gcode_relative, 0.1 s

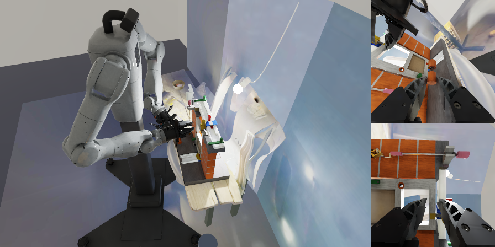R 302 -43 233, 90 44 0, 0 0 100, 29. L 220 36 90, 61 -71 -36, -61 -12 -79, 19. Camera 272 -894 1058, -1 73 -69, 100 1 0

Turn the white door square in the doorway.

T1 G91 G1 X7.0 Y4.6 Z-1.3 A0.0 B0.0 C0.0 S29.0
T2 G91 G1 X0.0 Y0.0 Z0.0 A0.0 B0.0 C0.0 S0.0
